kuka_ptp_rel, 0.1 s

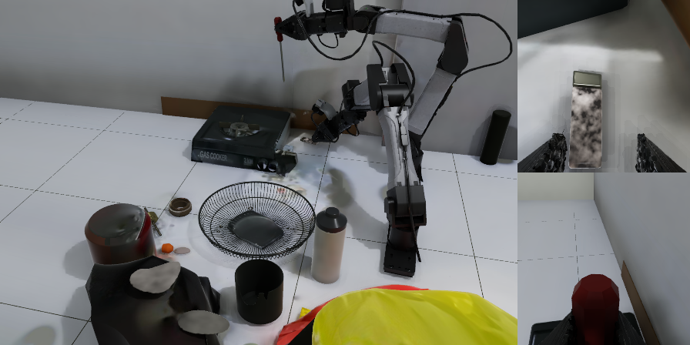R joints -4 73 76 -14 1 0, 424 -209 404, 98 -8 -19, -9 -100 0, 19. L joints -67 135 97 -18 -34 -41, 305 -293 26, 69 -20 -70, -27 -96 1, 41. Camera 58 1126 775, 26 -81 -53, -95 -31 0

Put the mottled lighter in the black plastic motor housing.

R: PTP_REL {A1 0.00, A2 0.00, A3 0.00, A4 0.00, A5 0.05, A6 0.00}
R: GRIP(0.5)
L: PTP_REL {A1 0.04, A2 -0.05, A3 -0.04, A4 -0.01, A5 0.02, A6 0.04}
L: GRIP(40.5)
